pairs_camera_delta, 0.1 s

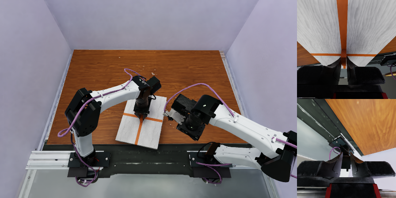R 208 166 706, -1 50 87, 53 -73 42, 26. L -33 96 829, 4 47 88, 98 17 -13, 14. Camera 844, 2 -49 -87

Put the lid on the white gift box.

R: rotation rx=+0.0 ry=+0.0 rz=+0.0 grip=-1 | L: position x=+6 y=-2 z=+1 rotation rx=-0.1 ry=-0.1 rz=+0.5 grip=-14
